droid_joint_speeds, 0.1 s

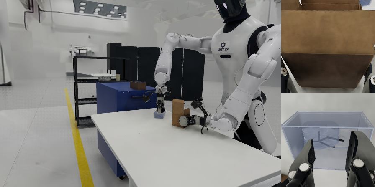R joints 24 -65 -65 -83 112 29 2, 421 -251 36, 4 4 -100, -73 -68 -6, 40. L joints 15 -79 59 -55 4 -4 63, 407 -24 48, 36 -93 -10, -93 -36 0, 93. Camera 1152 790 377, -48 -86 -16, -88 48 1

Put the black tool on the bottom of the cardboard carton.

[-0.11, -0.05, 0.01, 0.11, 0.00, -0.02, 0.01, 0.66, 0.00, 0.00, 0.00, 0.00, 0.00, 0.00, 0.00, 0.33]
